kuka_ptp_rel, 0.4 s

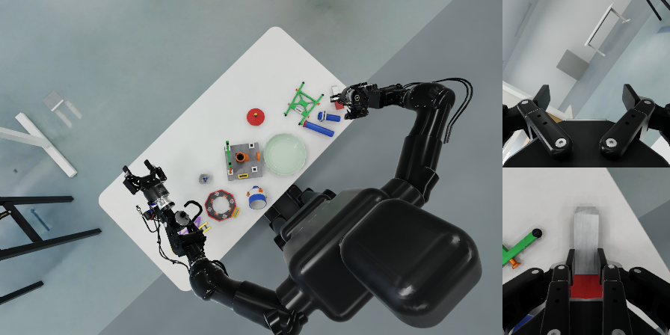R joints 59 -58 -24 74 140 -8 18, 329 -505 29, 30 -17 -94, -51 -86 -1, 27. L joints -46 23 -35 -40 -11 -14 -20, 645 321 264, 99 -11 0, -6 -56 -83, 88. Camera 274 85 1173, 8 -6 -99, -69 -73 -1

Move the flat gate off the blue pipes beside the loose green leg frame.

R: PTP_REL {A1 -1.57, A2 1.77, A3 0.00, A4 -1.36, A5 -0.30, A6 1.58, A7 -0.66}
R: GRIP(0.0)
